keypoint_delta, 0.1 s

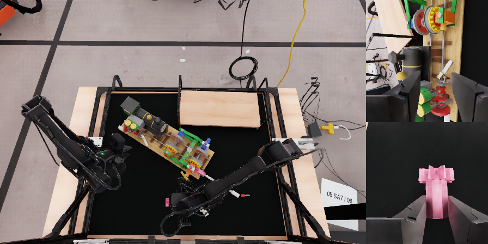R -49 985 74, -65 76 -1, -2 -1 100, 20. L -222 827 249, 58 69 44, -38 71 -60, 29. Camera 1043, -1 91 41, 100 1 0

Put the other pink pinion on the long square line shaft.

R497503501499500515500500490 L500500500502497503498503497
